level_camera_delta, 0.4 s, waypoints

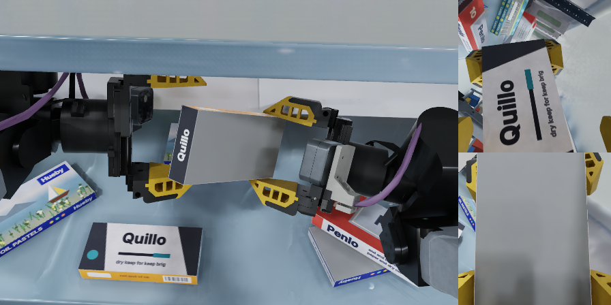R 43 388 387, -96 -7 25, 21 -79 58, 72. L -39 349 375, 99 13 11, 6 -87 48, 92. Camera 558, 0 72 70, 100 0 0

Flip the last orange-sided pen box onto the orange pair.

R499496499510496497459 L504508495494507501501
